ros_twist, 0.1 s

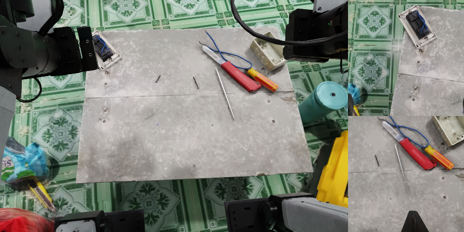R 298 -191 268, 33 9 -94, -7 -99 -11, 0. L 326 218 245, 51 7 -86, 11 -99 -2, 98. Camera 75 47 640, 29 -6 -95, -8 -100 4

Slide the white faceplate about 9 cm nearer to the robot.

right_twist: {linear: {x: 0.036, y: 0.103, z: -0.051}, angular: {x: 0.24, y: 0.21, z: -0.15}}
right_gripper: {position: 0.000}
left_twist: {linear: {x: 0.084, y: -0.033, z: -0.096}, angular: {x: 0.10, y: -0.15, z: 0.28}}
left_gripper: {position: 0.098}
